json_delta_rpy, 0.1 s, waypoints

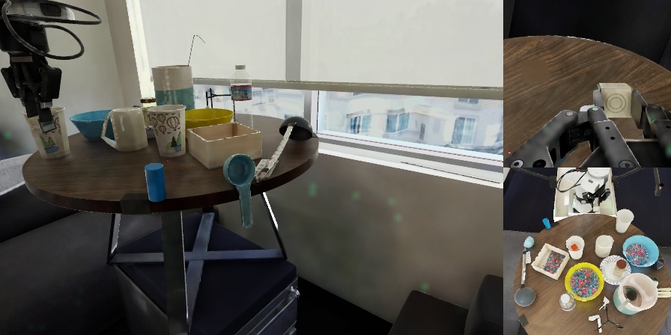R 295 70 129, -8 -1 -100, -20 98 0, 31. Camera 55 -603 234, 76 54 -36, 57 -82 -3

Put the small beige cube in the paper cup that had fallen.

{"arm": {"position": {"x": 24.1, "y": 55.3, "z": 31.4}, "rotation": {"roll": -0.2, "pitch": -1.0, "yaw": -0.7}, "grip": 0.00}}
